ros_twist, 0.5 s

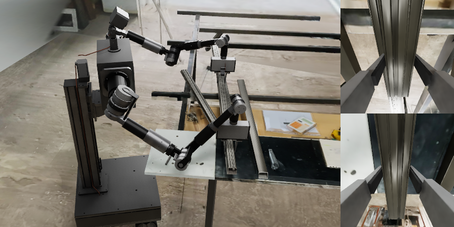R 587 -491 70, -1 0 -100, 98 -21 -1, 40. L 731 186 67, -1 0 -100, -98 21 1, 40. Base. Camera 76 -1823 1241, 13 81 -56, 99 -16 0

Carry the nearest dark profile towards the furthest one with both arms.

right_twist: {linear: {x: 0.000, y: 0.000, z: 0.000}, angular: {x: 0.00, y: 0.00, z: 0.00}}
right_gripper: {position: 0.000}
left_twist: {linear: {x: 0.000, y: 0.000, z: 0.000}, angular: {x: 0.00, y: 0.00, z: 0.00}}
left_gripper: {position: 0.000}
cmd_vel: {linear: {x: 0.048, y: 0.009}, angular: {z: 0.011}}
